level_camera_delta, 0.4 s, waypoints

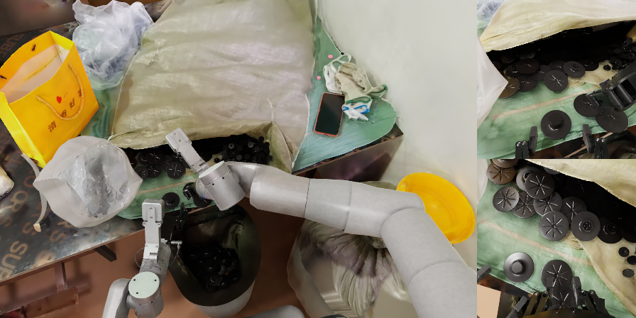R -115 819 388, -33 85 41, 78 0 62, 27. L -183 839 331, 1 42 91, 100 2 -2, 62. Camera 876, 0 87 50, 100 0 0

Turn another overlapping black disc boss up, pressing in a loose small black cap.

R594508520520502515501 L560484518485480494500
